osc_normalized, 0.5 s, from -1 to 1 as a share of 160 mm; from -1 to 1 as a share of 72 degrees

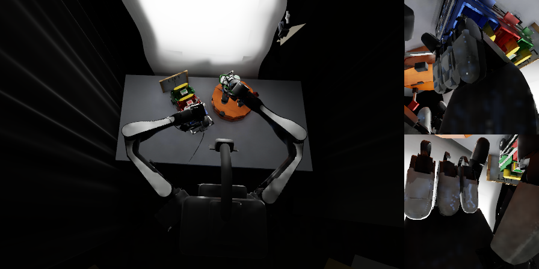R 508 -48 209, -24 41 -88, -96 3 28, 37, tips 30 107 76, 33 44 81, 25 75 10, 40 75 -2, 55 74 -17. L 365 62 156, -10 -72 -69, 70 43 -56, 43, tips 33 -108 71, 35 -40 74, 16 -73 11, 30 -72 -4, 44 -72 -18. Camera -34 59 1192, 31 0 -95, 5 -100 2

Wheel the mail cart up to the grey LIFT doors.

[-0.006, 0.004, -0.002, 0.000, 0.000, 0.000, 0.08, 0.000, 0.000, 0.000, 0.000, 0.000, 0.000, 0.000, 0.000, 0.000, 0.000, 0.000, 0.000, 0.000, 0.000, 0.000, 0.016, 0.017, -0.029, -0.001, -0.001, 0.000, 0.14, 0.000, 0.000, 0.000, 0.000, 0.000, 0.000, 0.000, 0.000, 0.000, 0.000, 0.000, 0.000, 0.000, 0.000, 0.000]
